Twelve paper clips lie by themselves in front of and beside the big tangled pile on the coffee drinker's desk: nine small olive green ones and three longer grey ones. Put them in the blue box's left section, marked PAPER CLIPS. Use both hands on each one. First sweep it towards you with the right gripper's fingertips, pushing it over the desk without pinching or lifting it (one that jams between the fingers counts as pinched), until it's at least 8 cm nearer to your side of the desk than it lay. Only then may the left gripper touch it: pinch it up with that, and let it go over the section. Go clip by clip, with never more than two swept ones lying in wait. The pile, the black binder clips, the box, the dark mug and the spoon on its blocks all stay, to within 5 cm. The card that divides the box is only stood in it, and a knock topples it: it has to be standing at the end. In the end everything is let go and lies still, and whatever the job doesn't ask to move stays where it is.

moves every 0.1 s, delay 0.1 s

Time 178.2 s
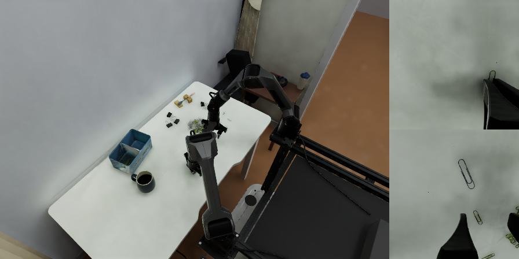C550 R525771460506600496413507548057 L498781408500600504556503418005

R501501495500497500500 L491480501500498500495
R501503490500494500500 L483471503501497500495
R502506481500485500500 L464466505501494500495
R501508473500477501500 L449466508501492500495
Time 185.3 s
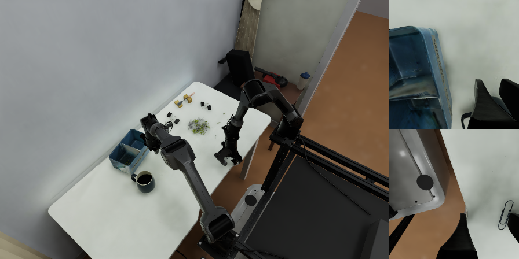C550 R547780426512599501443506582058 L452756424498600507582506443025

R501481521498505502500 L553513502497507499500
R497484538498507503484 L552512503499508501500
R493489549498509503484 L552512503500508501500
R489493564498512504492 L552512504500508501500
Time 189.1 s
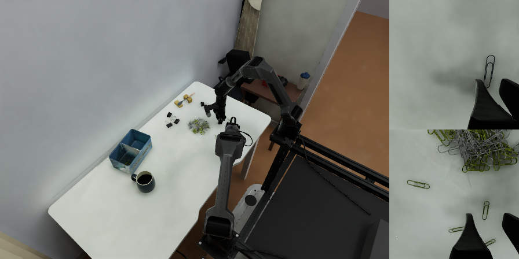C550 R533775491500600493482507598042 L542778430500600504556503417025

L503512502
L502509501
L501504502
L501504501
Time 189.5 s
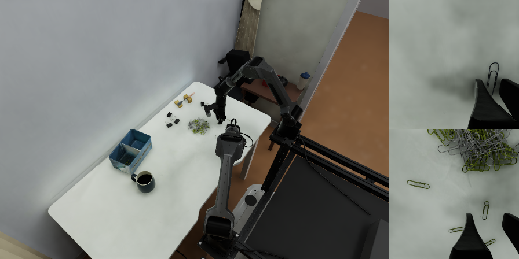C550 R533775491500600493482507598042 L542781430500600504556503417025

L501504500500499500475
L501504499500499500475
L500497498500499500489
L499490498500500500492
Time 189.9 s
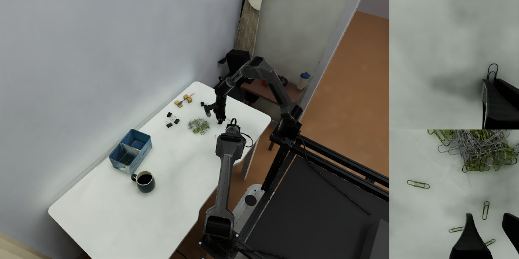C550 R533775491500600493482507598042 L543781431500600504557503418008

L491482497500499500492
L482474496500499500492
L464472496501497500492
L448474496501495500492
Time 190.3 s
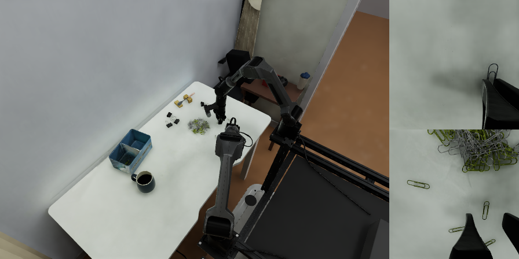C550 R533775491500600493482507598042 L540777429500600503558503419008

L431477494501493500492
L422477492501492500492
L419476492502491500492
L419475493503490500492
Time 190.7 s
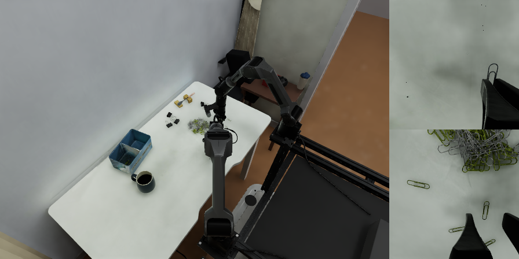C550 R533775491500600493482507598042 L519771426499600501565501424008

L420475493503490500492
L421475492502490500492
L421475490502489500492
L421474490501489500492
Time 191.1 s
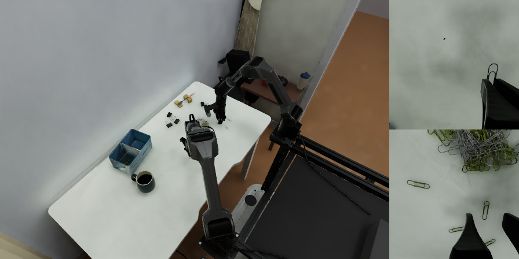C550 R533775491500600493482507598042 L492766423499600503574503433008

L421473491502488500492
L421472491502489500492
L421475489501489499492
L422478488500489499492
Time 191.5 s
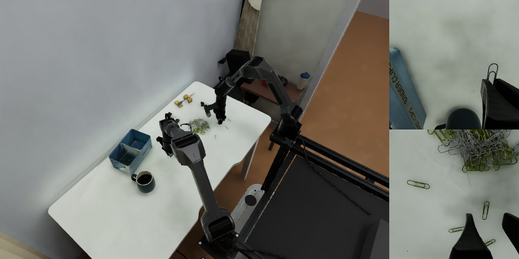C550 R533775491500600493482507598042 L465758421497600504583505444008

L423483489503490501492
L424485491506491504492
L424489496510493507492
L424491500511494509492
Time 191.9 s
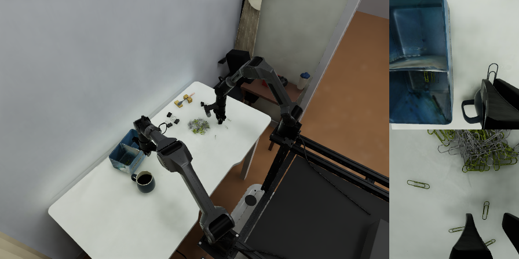C550 R533775491500600493482507598042 L439754419493599508589510456008

L433494503512497510492
L443495505511499511492
L459496505509501510492
L469495507508502509492
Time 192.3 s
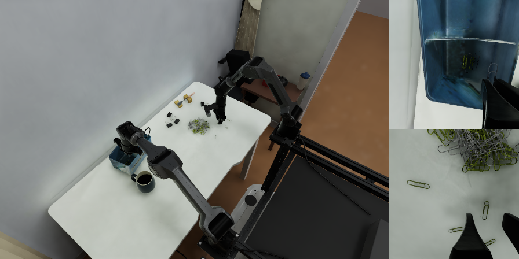C550 R533775491500600493482507598042 L418754419482597518589524462008

L482494505506502506492
L489494504504501504492
L493494503503500502492
L496494502
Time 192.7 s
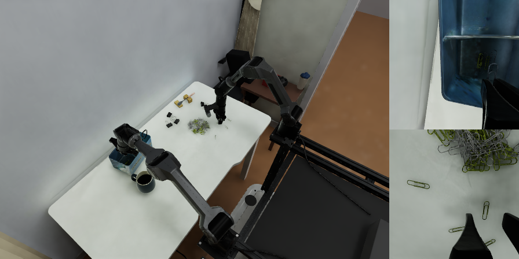C550 R533775491500600493482507598042 L413754420477595523587530461008

L496494501
L496494501
L496495501
L497495501
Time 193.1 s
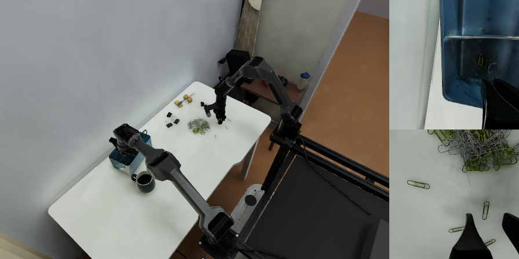C550 R533775491500600493482507598042 L412754420477595523587530462008

L498495501
L498496501
L499496501
L500497500
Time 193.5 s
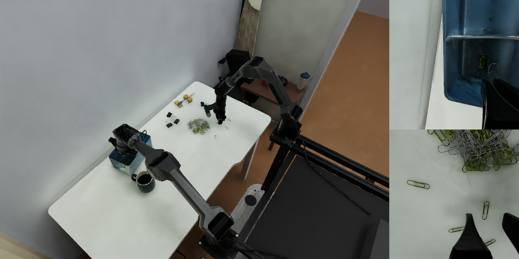C550 R533775491500600493482507598042 L412754420477594524587531462008

L500497500
L500498500
hold
L501502499
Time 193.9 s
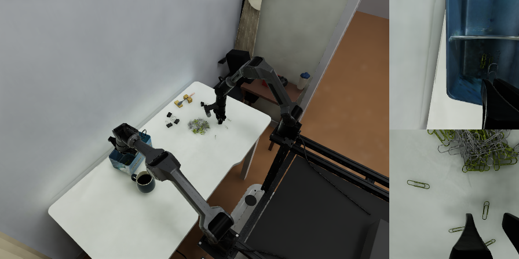C550 R533775491500600493482507598042 L412753420476594525587532462008

L501502499
hold
hold
hold
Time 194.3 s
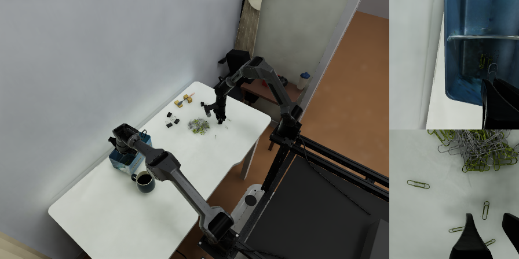C550 R533775491500600493482507598042 L412753420477594524587532462008

hold
R501504500
R502507500
R503512500
R504515500
R503514500
R502512500
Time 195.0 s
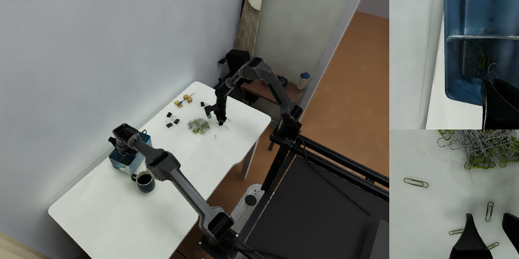C550 R534778491501600492481508598042 L412753420477594524587532462008

R501508496 L500504500
R502504493 L500509500
R502502488 L499519500
R501502484500502500500 L499527501
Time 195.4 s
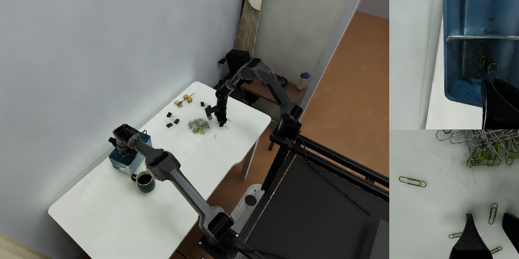C550 R535780491501600493481507598042 L412754420476594525587532462008

R502501479500506500500 L500535500
R502501475500509500500 L502541499
R503501472499511500500 L502537498
R503501471499513500500 L502529498
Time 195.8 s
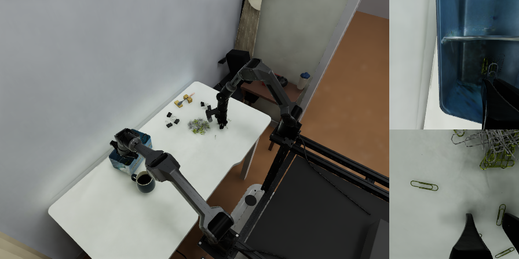C550 R536780486500600494485506599042 L411762421476594525587533462008

R501501472499520500500 L501517498499500499518
R499501474499527499500 L501508498499500499518
R497501473499523498500 L501502498499500499513
R497501470498516498500 L501499499
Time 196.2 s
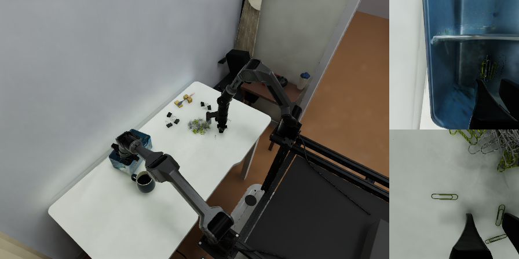C550 R535780479499600494506506600042 L411766420476594525587533462024

R498501465499503498500 L502491499
R501501462499493497500 L502484498
R503501460499489497500 L502475498
R505501461499487497500 L502468498
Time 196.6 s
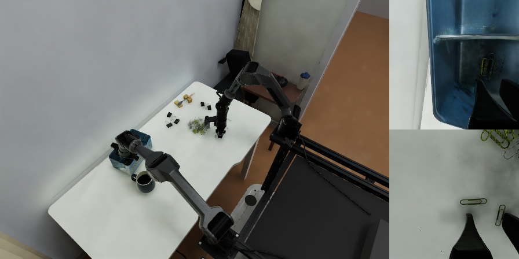C550 R534780469501600493509507599042 L411763420476594525587532462025

R506500462500486497500 L506470499
R508501462500485497500 L508474500498501498500
R510501462500484497500 L516483501496502496500
R511501463501485497500 L524491502494503494500
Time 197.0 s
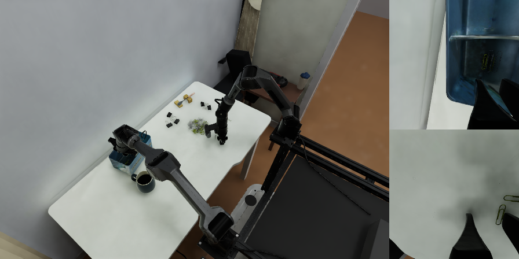C550 R535780457506600493493508599042 L411754420476594525587533462025

R512501463501484497500 L534496504493504493500
R514501464501485497500 L539498506493505493500
R515501466501486497500 L546500507493506493500
R516501467501486498500 L551504506492506492500
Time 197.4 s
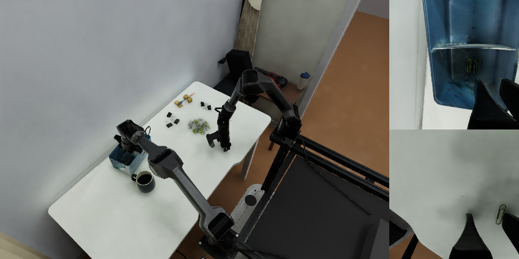C550 R538780445510599495475507597042 L421752422483596520587524456025

R515501472501488498500 L556508505491507492500
R514500476501489498500 L557510505491507493500
R512500482501492499500 L558511505491508493500
R510500486501494499500 L557512505491508494500
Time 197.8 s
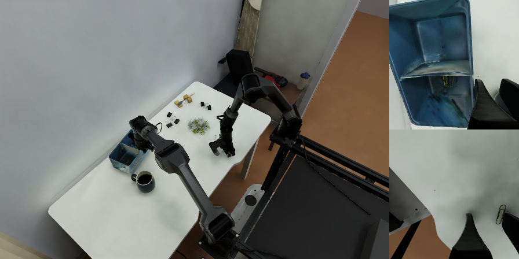C550 R542780436513599498461507592042 L437753424491599514584515447025

R506494493500497501500 L556512505492509495500
R503488498499499502500 L556513504492509495500
R498483508498498504500 L555513505494510497500
R495481517498495506500 L555512505495510498500
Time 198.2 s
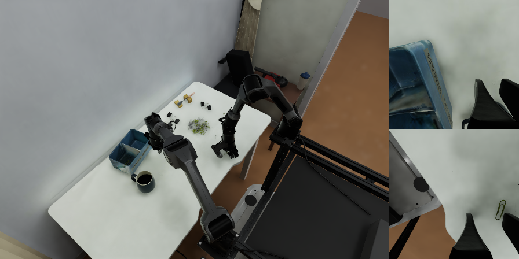C550 R545779434514599498457508590042 L455757426498600506578505438025

R490485532497491507500 L555512506497510499500
R489489542497487507500 L554511507499510500500
R485491556497479507500 L553511508500510501500
R482491565497474508500 L553512508500510501500
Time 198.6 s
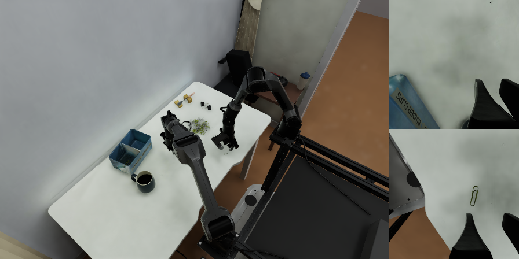C550 R543775445510599496447509584042 L474761428501600503570502429025

R477491572498469506500 L553512508500511501500
R479491574500467503500 L552512507500511501500
R483493570500468500500 L552511507500510501500
R488495566500469498500 L552511506500509501500
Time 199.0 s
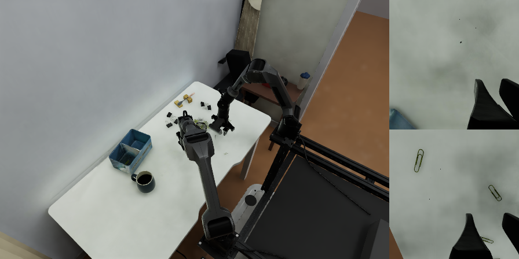C550 R535772469503600496423505563042 L491765430502600504561502421025

R491497556500475498500 L553512506499509501500
R492498547500480498500 L553514505499509501500
R495499533500487498500 L553516504499509501500
R497499523500491498500 L553518504498508501500
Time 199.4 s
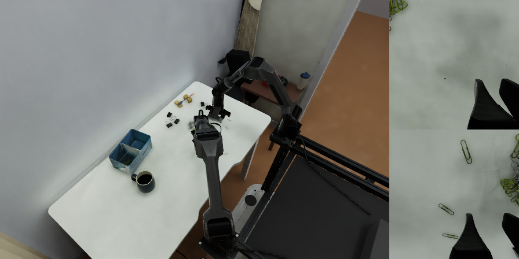C550 R531770488504600497409505540042 L508766433502600505552504415025

R500500511499495498500 L552518504498508501500
R501501503 L551517504498507501500
R502501499 L545515503498505501500
R501501499 L540515502498504501500
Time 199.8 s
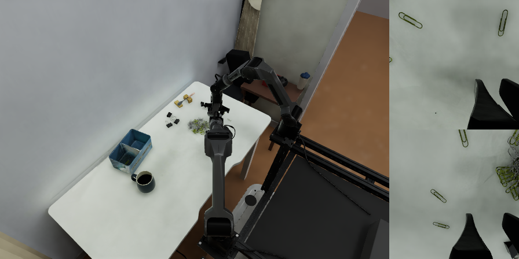C550 R531770493506600497406506535042 L526771435502600506544504410025

L532513500498502501500
L527512498497501502500
L519510497497500502500
L514509496497500502500
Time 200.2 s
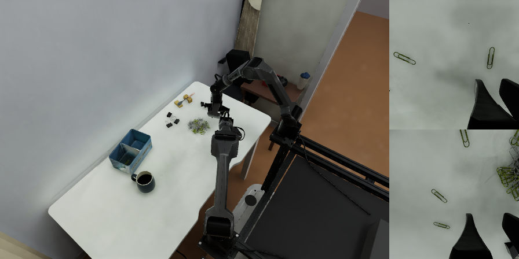C550 R531770493506600497406507534042 L536773437503600507542505409025

L507508495497500502500
L503507495497500502500
L500506495497500502500
L500506495497500501500
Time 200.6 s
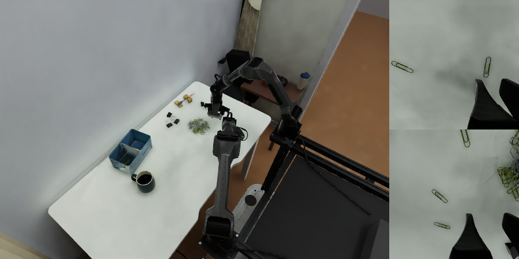C550 R531770493506600497406507534042 L539774438503600507542505409025

L500506494497500501500
L500506495497501502500
L500505495497501502500
L500503497
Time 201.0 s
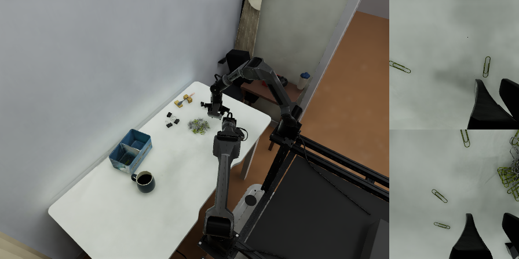C550 R531770493506600497406507534042 L539775437502600505542504409025

L500501498
hold
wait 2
L502504502
L504507504500499500500
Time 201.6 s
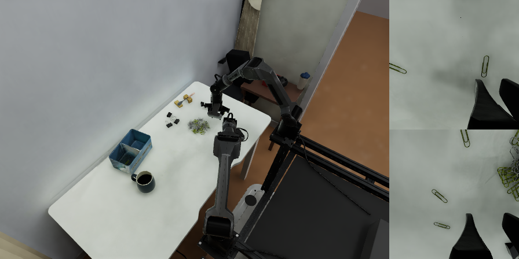C550 R531770493506600497406507534042 L539775436501600504542503409025

L506513504
L507518504
L505517502
L502514501
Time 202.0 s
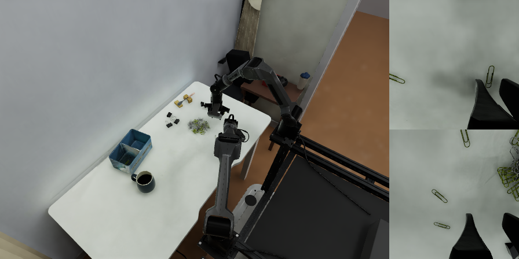C550 R531770493506600497406507534042 L541779438501600504542503409025

L500507500
L500504501
L500504499500500499474
L500504499500500499474
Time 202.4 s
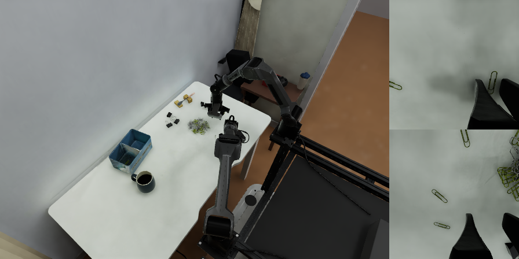C550 R531770493506600497406507534042 L541781438501600504542503409018

L499498499500500500488
L498491498500500500495
L490483496500499500495
L482475495500498500495
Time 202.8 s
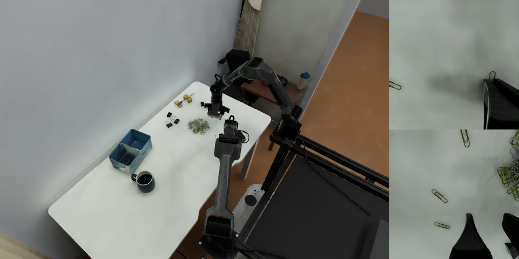C550 R531770493506600497406507534042 L541781437501600503542503409005

L464473495501495500495
L450475494502494500495
R500501494500499500500 L434478491502491500495
R500502489500498500500 L425479490503489500495
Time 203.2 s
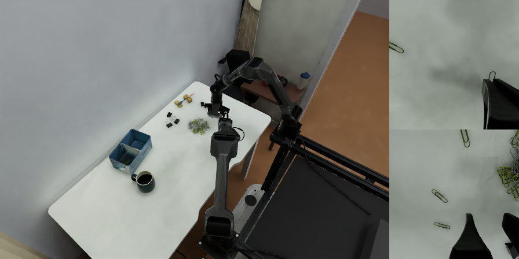C550 R531770493506600497406507534042 L531774433500600501548501412005

R499504476500493500500 L422478489503488500495
R497506467501490501500 L421477488503487500495
R494506456501484502500 L422477488503486500495
R491505450501480502500 L422477487503486500495
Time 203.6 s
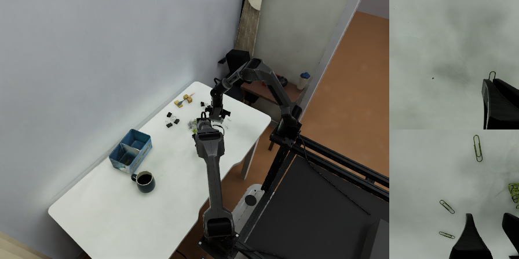C550 R532773485509600496404509527042 L505768429500600501561501421005

R491504453501481503500 L421477486502485500495
R492503456501484503500 L422477484502485500495
R493501468501489503500 L423476483501485500495
R494499477501493503500 L423474485502485500495
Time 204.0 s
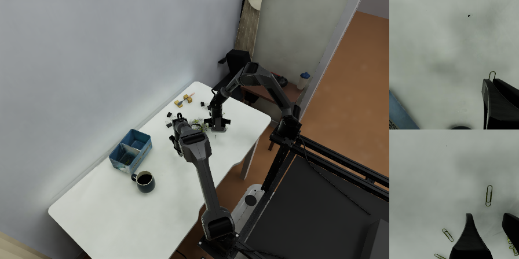C550 R531775470509600498401509507042 L479763424499600502574502433005

R495498487501497503500 L423473486502485500495
R496497494 L424475485501486499495
R496496497 L424482487504487501495
R497496498 L425487488506488503495
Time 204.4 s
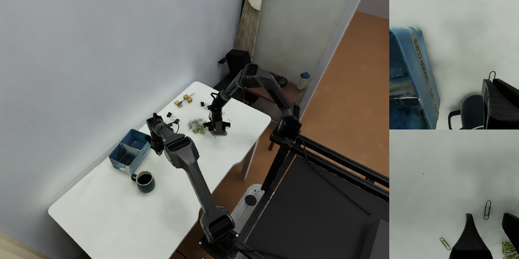C550 R531776466508600499400508502042 L452755420496600504585505447005

R497496498 L426492494509489506495
R497496498 L426494499511491508495
R497497499 L436496503511495509495
R498498499 L444498504511498509495
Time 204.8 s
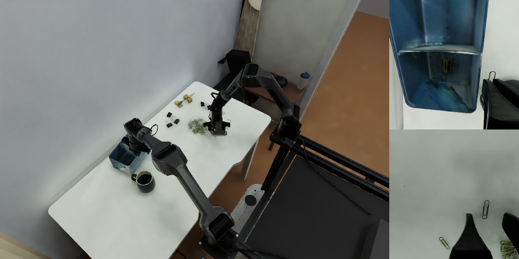C550 R530775466507600499400507502042 L427753418487598513590517460005

L460498505509501508495
L471498506508501507495
L483497506506501505495
L491496506504501503495
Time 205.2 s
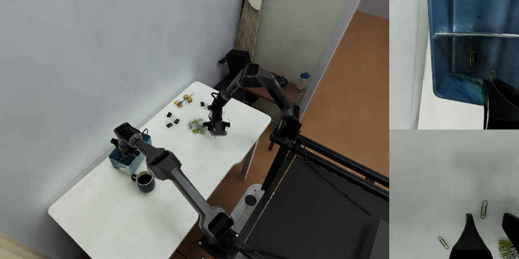C550 R530775466506600499400506502042 L415754418480596519589526462005

L495496505503501502495
L496496504503501502495
L496496503503500501495
L496496503
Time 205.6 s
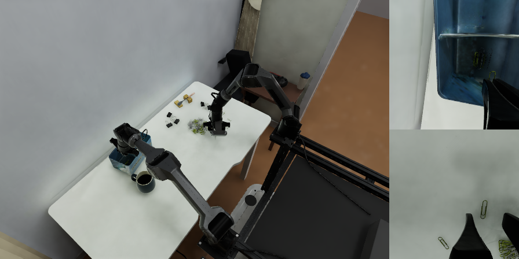C550 R530775466506600499400506503042 L414754419479595521588528462005

L497495502
L497496501
L497497501
L498497500
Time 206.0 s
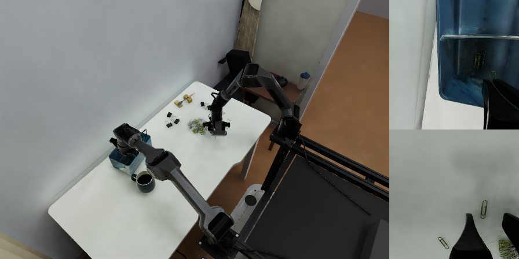C550 R530775466506600499400506503042 L414754419479595522588529462005

L499497500
L500498501
L500498501
L500498501
L500498500
L500498501
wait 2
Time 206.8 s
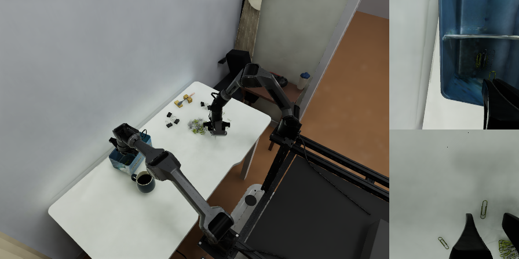C550 R530775466506600499400506503042 L413753419478595523588529462005

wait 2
R501503501
R502505501
R503510502
R504514503500501499500
R505516502
